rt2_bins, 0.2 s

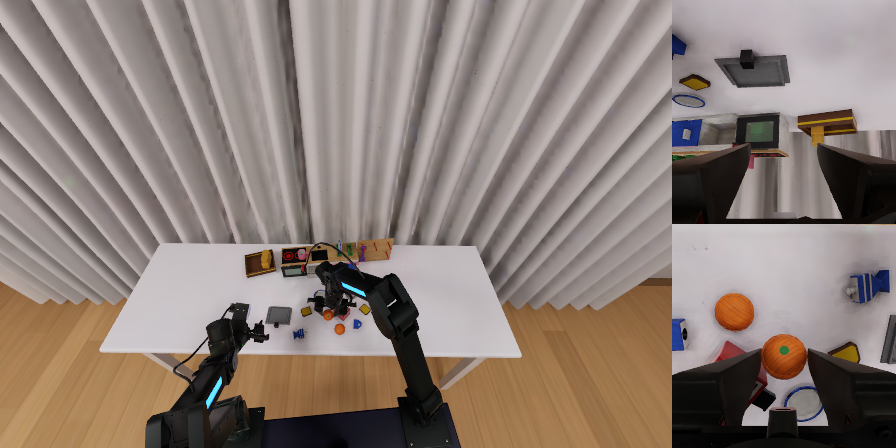R 320 -1 62, -8 18 -98, 10 98 17, 39. L 283 252 128, 76 -19 -62, 22 97 -2, 53. Camera -112 -5 1016, 68 -4 -73, -6 -100 0

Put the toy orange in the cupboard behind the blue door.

0 124 120 130 136 116 136 175 127 112 122 128 127 112 88
